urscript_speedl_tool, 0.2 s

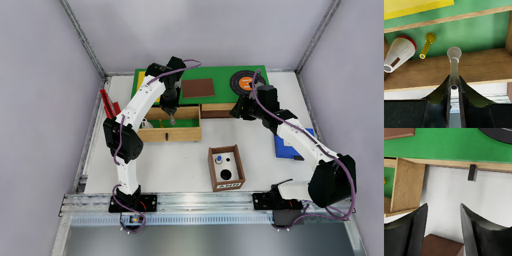R 175 777 523, -44 58 69, 88 45 18, 45. L -105 760 516, 1 97 23, 99 2 -13, 10. Camera 956, -2 87 50, 100 2 0

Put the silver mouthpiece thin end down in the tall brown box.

speedl(in_tool([-0.006, -0.053, -0.022, 0.40, -0.19, 0.29]), a=5) # right
rq_move(129) # right
speedl(in_tool([0.059, 0.047, -0.101, -0.38, 0.31, -0.09]), a=5) # left
rq_move(255) # left
